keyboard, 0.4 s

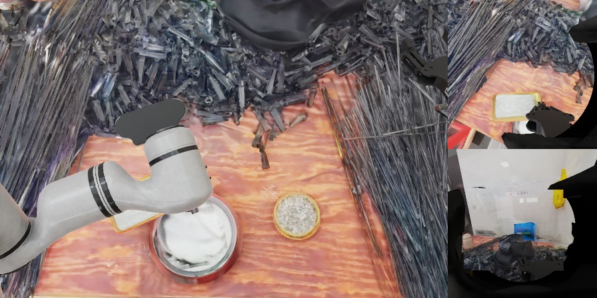R 316 658 352, -25 29 92, 97 2 26, 62. L -70 829 166, -5 99 13, 93 0 36, 3. Camera 908, 0 96 27, 100 0 0

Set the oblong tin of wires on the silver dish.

L> d61 s44 x3
